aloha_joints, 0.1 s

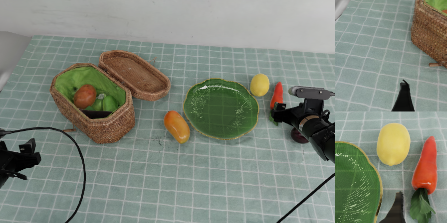R joints -3 98 -52 -37 -9 36, 463 -306 116, 82 4 -57, 3 -100 -4, 71. L joints 38 39 -28 -38 36 48, 227 375 200, 80 20 -56, 22 -98 -3, 60. Camera -14 3 739, 56 6 -82, 10 -99 0
[0.666, 0.684, -0.496, -0.671, 0.625, 0.838, 0.61, -0.061, 1.710, -0.909, -0.646, -0.160, 0.625, 0.71]

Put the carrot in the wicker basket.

[0.680, 0.678, -0.476, -0.670, 0.632, 0.813, 0.62, -0.069, 1.748, -0.945, -0.658, -0.146, 0.639, 0.71]
